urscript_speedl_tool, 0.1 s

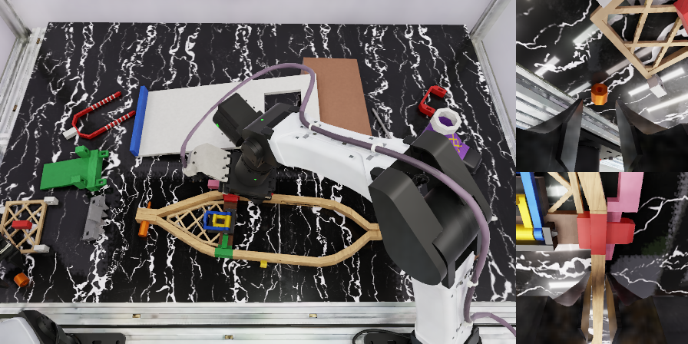R 6 706 301, -26 96 0, 5 1 100, 13. L -430 688 143, -2 100 1, 63 1 78, 34. Camera 724, 1 89 45, 100 -1 0

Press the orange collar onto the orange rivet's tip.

speedl(in_tool([0.000, 0.000, 0.000, 0.00, 0.00, 0.00]), a=5) # right
rq_move(255) # right
speedl(in_tool([0.000, -0.001, 0.020, 0.00, 0.00, 0.00]), a=5) # left
rq_move(152) # left
